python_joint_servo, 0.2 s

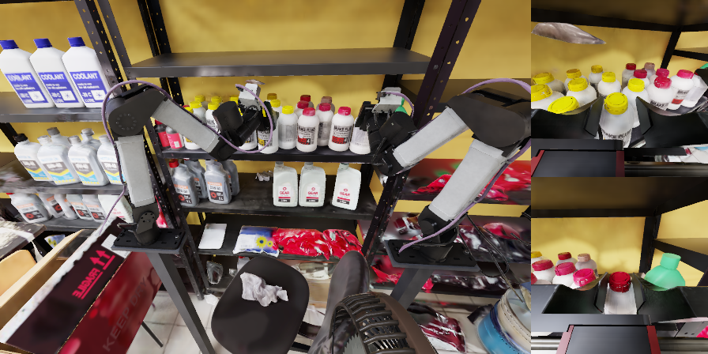R joints 32 85 26 88 31 -14, 374 -282 157, 91 -4 40, -4 -100 -1, 47. L joints -51 99 49 67 -24 7, 367 63 151, 87 -42 27, -44 -90 1, 66. Camera -416 -8 443, 80 9 -59, 9 -100 -3
right.servo_j([0.550, 1.492, 0.447, 1.533, 0.542, -0.250])
right.gripper.move(0.047)
left.servo_j([-0.893, 1.729, 0.858, 1.170, -0.424, 0.115])
left.gripper.move(0.066)

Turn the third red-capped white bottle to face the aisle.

right.servo_j([0.561, 1.434, 0.438, 1.439, 0.560, -0.235])
right.gripper.move(0.037)
